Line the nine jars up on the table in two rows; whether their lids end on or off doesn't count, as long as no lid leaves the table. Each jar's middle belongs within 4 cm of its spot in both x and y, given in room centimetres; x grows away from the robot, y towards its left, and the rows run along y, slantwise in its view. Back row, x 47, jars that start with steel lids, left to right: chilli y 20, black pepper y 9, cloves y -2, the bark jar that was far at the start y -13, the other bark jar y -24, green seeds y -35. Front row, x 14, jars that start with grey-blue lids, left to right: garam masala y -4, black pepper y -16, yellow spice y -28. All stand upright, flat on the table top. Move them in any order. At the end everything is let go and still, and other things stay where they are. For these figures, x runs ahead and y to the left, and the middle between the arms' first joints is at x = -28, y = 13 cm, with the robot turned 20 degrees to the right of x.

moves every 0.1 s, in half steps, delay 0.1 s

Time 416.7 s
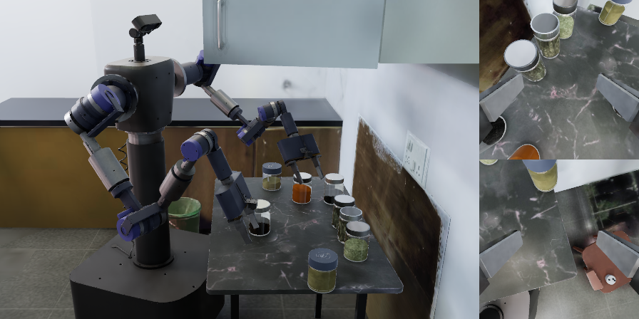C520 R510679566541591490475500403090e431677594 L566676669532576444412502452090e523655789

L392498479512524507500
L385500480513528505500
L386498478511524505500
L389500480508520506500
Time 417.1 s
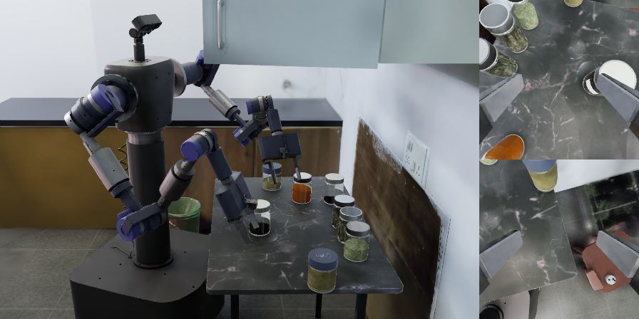C520 R510679566541591490475500403090e431677594 L542676664519583447405502470090e520655782

L399518482507518505500
L411536484507514503500
L431540488504508502500
L450538490e491510501
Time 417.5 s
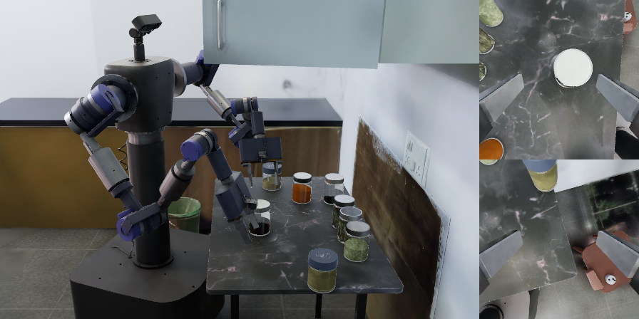C520 R510679566541591490475500403090e431677594 L522680660510586450402501482090e515655776

L476522496e503500503
L497506501
hold
hold
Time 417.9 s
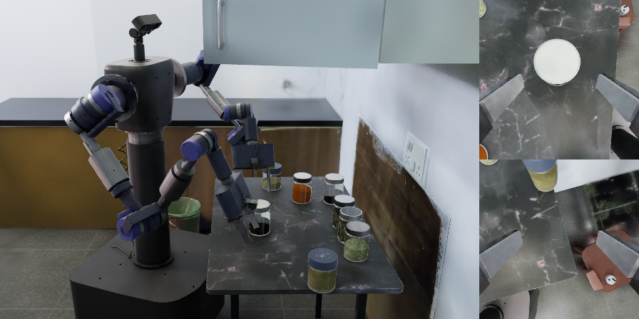C520 R510679566541591490475500403090e431677594 L516685660509586450401500483090e513657777

hold
L503528499
L503558499
L506576492
L508582480e492510503
L508562466e497492486
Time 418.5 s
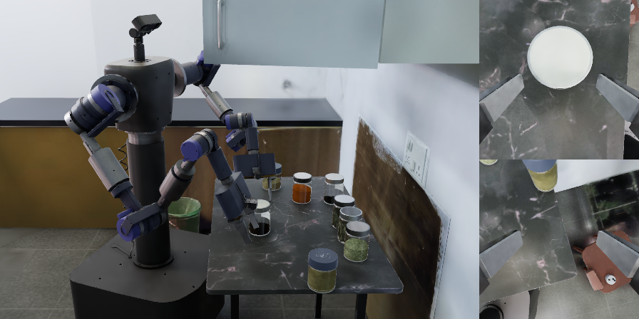C520 R510679566541591490475500403090e431677594 L518696657509586449402501483090e511660778

L509538458
L509518463
L503508471
L502504486502500501495
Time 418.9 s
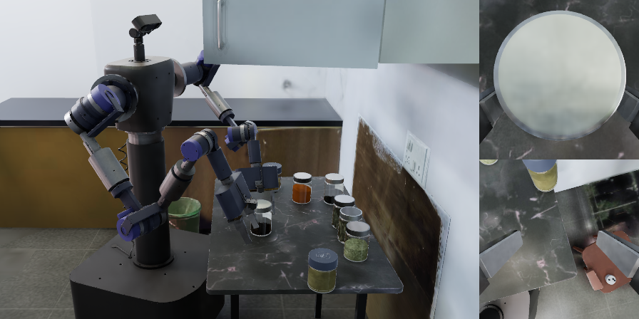C520 R510679566541591490475500403090e431677594 L520705650510586450402501482090e510658775

L499500497502500501495e516482498
L498498499500500500492e516486502
L502500501500500500492
L500502500500500500492
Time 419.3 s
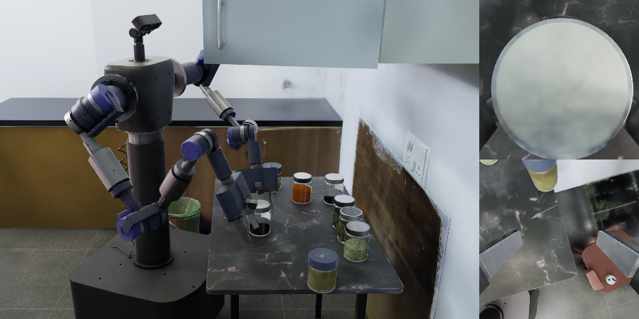C520 R510679566541591490475500403090e431677594 L519705649509587451401500483083e512655773

L500500500500500500495
L500500500500500500495
L500500500500500500506
L507484503
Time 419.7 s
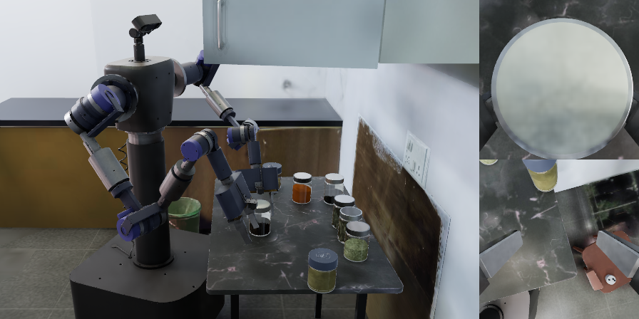C520 R510679566541591490475500403090e431677594 L519705649509587451401500483083e512655774

L513470505
L542466520
L567466532
L585464546500502500500
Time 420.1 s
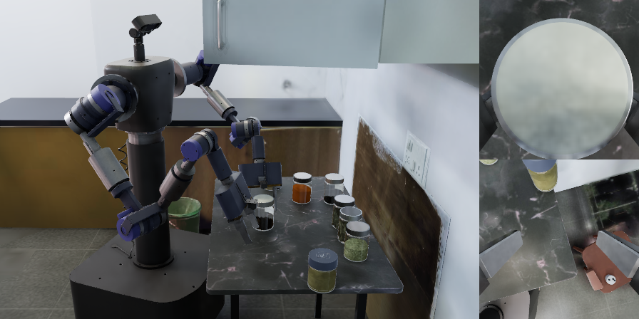C520 R510679566541591490475500403090e431677594 L525700652509586450401500483083e516653776

L595466559e555480551
L590480570500502500500
L585494577501504498500
L591500577500504500500
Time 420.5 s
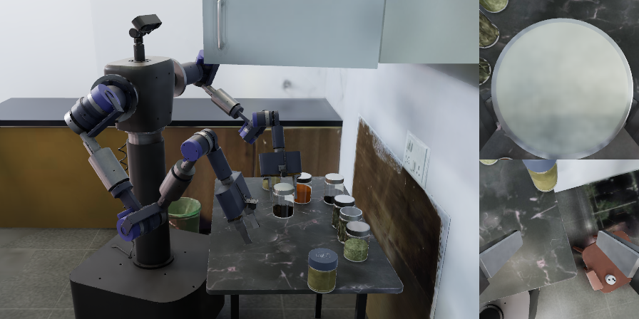C520 R510679566541591490475500403090e431677594 L544693665508586450401501486083e526650787

L603502576500504500500
L614502565
L617500553499502502500
L620498539499504502500e518474503
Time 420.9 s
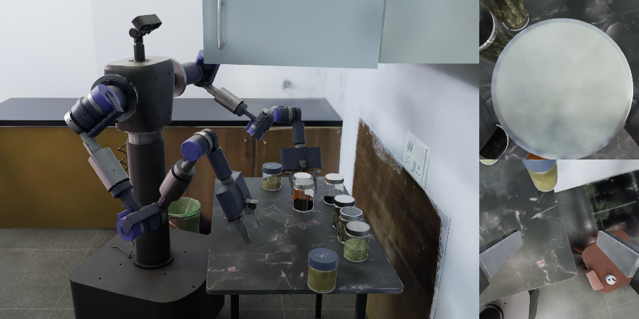C520 R510679566541591490475500403090e431677594 L566695680506587451401501489083e533648798

L624498530e514464482
L604504520500500500500
L588510513
L566526514
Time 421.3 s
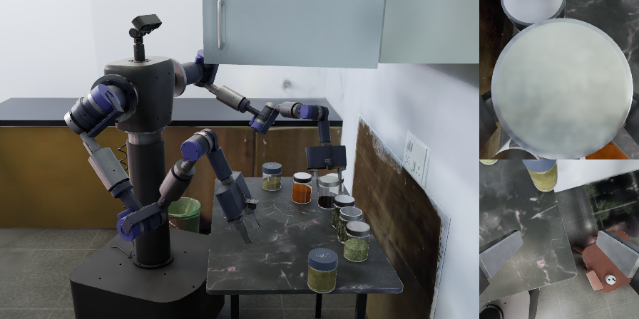C520 R510679566541591490475500403090e431677594 L591696687506587451400501491083e536641796

L549534518
L528536512
L509530504
L500520500
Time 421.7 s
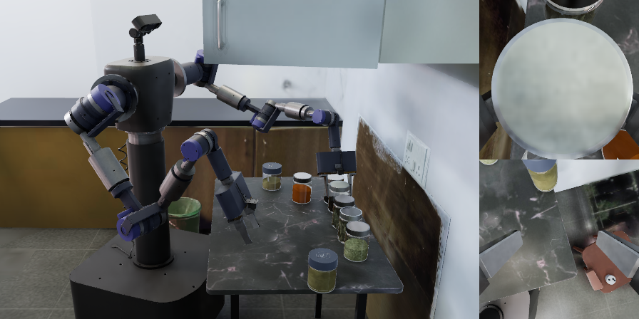C520 R510679566541591490475500403090e431677594 L600703690506587451400501491083e536638792

L500516500
L500508500
hold
hold
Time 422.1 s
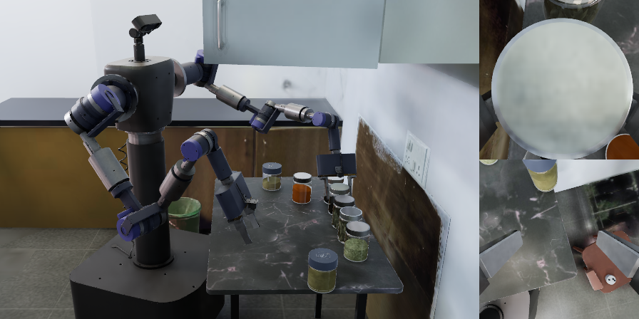C520 R510679566541591490475500403090e431677594 L600705689506587451400501491083e536638791

hold
L501500498500502500514
L501500498500502500507
hold
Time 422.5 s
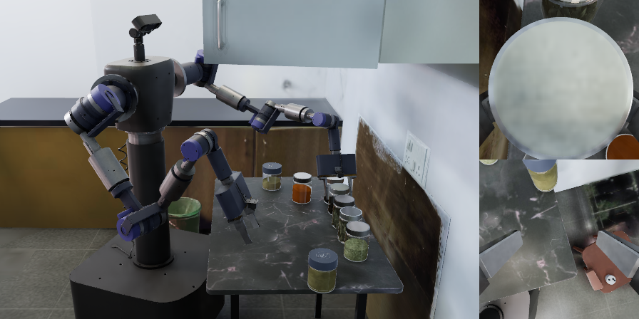C520 R510679566541591490475500403090e431677594 L600705689505587451400501492088e536638791

hold
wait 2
L498476514
L497452529
L498426547
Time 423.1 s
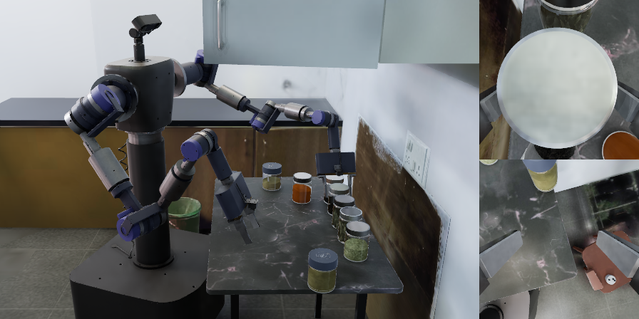C520 R510679566541591490475500403090e431677594 L599701690505586450400501492089e537639795

L497406559498498499500
L488418575496486498500
L479434580495476496500
L472454588495468496500
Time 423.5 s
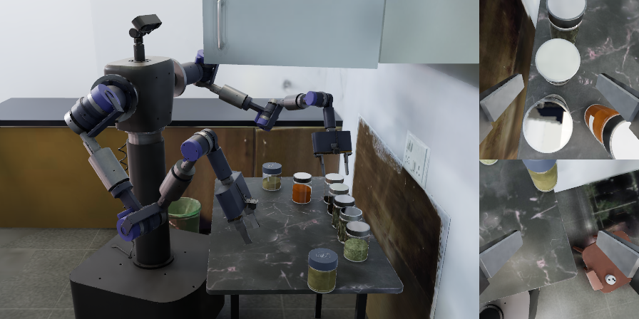C520 R510679566541591490475500403090e431677594 L597683703509585448401501485089e540641811

L464460587495462496500e477556590
L453480571495462496500e467558569
L443496554493466497500
L420504540493464497500
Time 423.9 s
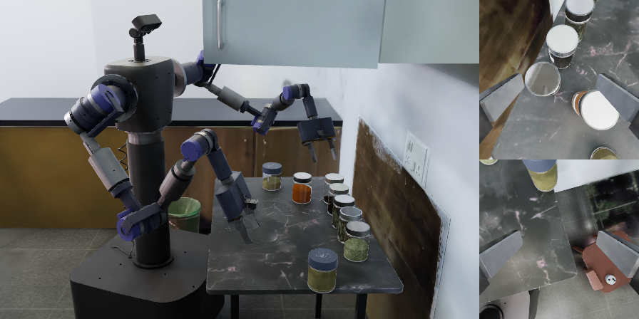C520 R510679566541591490475500403090e431677594 L588675719526582449410502457089e536652829

L403504531493460495500
L406520522495466496500
L413536511494474498500e442564493
L433542511498486499500e445558497
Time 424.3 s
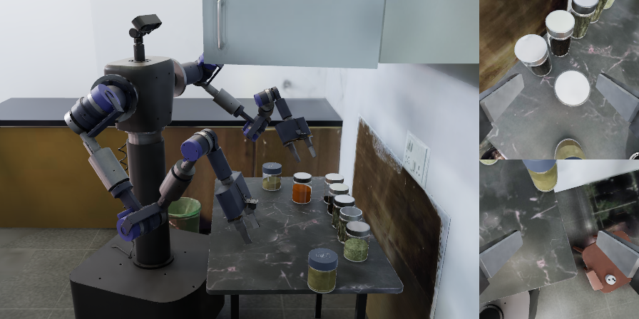C520 R510679566541591490475500403090e431677594 L569677726542578454425501434089e527664834

L444544509500494500500
L471528507
L495506502
hold
